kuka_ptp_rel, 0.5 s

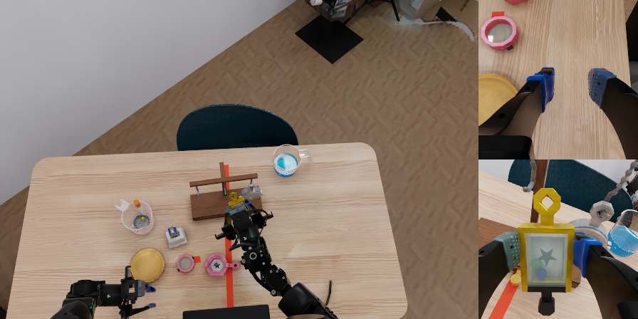R joints 19 19 -43 78 11 -24 -5, 380 -35 156, 92 17 -35, 26 -94 22, 46. L joints -28 -56 75 48 13 -34 -65, 160 221 73, 4 -79 -61, -100 -4 0, 33. Camera -29 -26 1299, 44 -2 -90, -6 -100 -1

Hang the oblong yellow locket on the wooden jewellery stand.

R: PTP_REL {A1 -0.78, A2 -1.56, A3 2.89, A4 -0.49, A5 -2.24, A6 1.56, A7 -0.37}
R: GRIP(0.0)
L: GRIP(33.9)
